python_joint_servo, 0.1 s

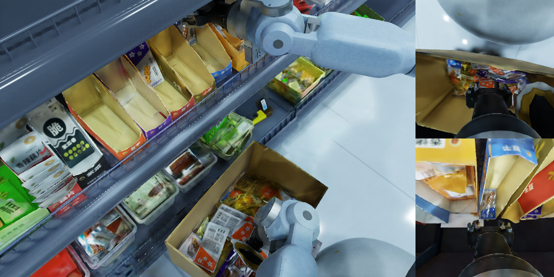R joints -17 64 -17 78 -127 17 -33, 787 -158 663, 96 3 -28, -3 100 -1, 71. L joints 41 -67 39 -89 82 -6 65, 336 32 280, 27 -3 -96, -25 96 -11, 57. Camera 228 291 1179, 38 -37 -85, -69 -72 0
right.servo_j([-0.303, 1.126, -0.298, 1.356, -2.209, 0.301, -0.568])
right.gripper.move(0.071)
left.servo_j([0.713, -1.162, 0.687, -1.549, 1.427, -0.107, 1.140])
left.gripper.move(0.057)

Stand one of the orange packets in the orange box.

right.servo_j([-0.316, 1.102, -0.286, 1.427, -2.197, 0.325, -0.602])
left.servo_j([0.723, -1.172, 0.693, -1.644, 1.432, -0.086, 1.228])
left.gripper.move(0.051)
